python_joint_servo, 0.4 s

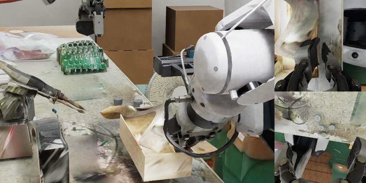R joints -24 -35 18 -117 -11 47 80, 331 -169 195, 3 15 -99, 23 -96 -14, 109. L joints 105 -28 -63 -111 79 -36 -4, 189 185 67, 10 -68 -73, -99 -14 0, 3. Camera 357 794 357, -13 -94 -30, -99 14 0
right.servo_j([-0.414, -0.607, 0.312, -2.051, -0.197, 0.814, 1.397])
right.gripper.move(0.109)
left.servo_j([1.826, -0.494, -1.092, -1.946, 1.382, -0.635, -0.075])
left.gripper.move(0.003)

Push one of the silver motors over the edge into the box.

right.servo_j([-0.562, -0.549, 0.395, -2.042, -0.014, 0.867, 1.178])
right.gripper.move(0.036)
left.servo_j([2.014, -0.408, -1.084, -2.037, 1.430, -0.500, -0.022])
left.gripper.move(0.000)
